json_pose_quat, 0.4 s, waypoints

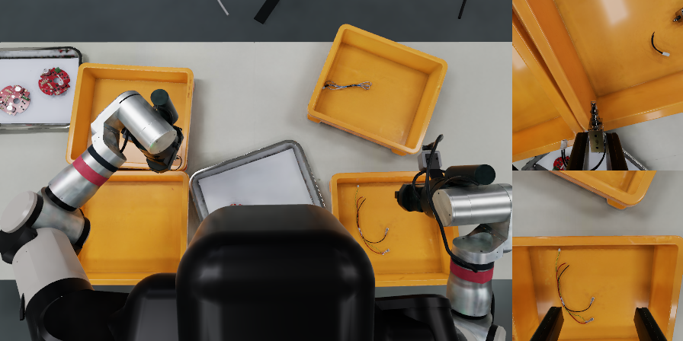R 228 -398 170, 15 -3 -99, -1 -100 3, 65. L 342 218 117, -8 3 -100, 93 -36 -9, 13. Camera 163 -9 998, 15 0 -99, -1 -100 0
{"right": {"position": [0.228, -0.398, 0.170], "rotation": [0.016, 0.997, -0.006, 0.075], "gripper": 0.065}, "left": {"position": [0.342, 0.218, 0.117], "rotation": [0.035, -0.823, -0.567, 0.024], "gripper": 0.013}}

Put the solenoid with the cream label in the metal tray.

{"left": {"position": [0.284, 0.119, 0.096], "rotation": [0.042, -0.892, -0.449, 0.019], "gripper": 0.000}}
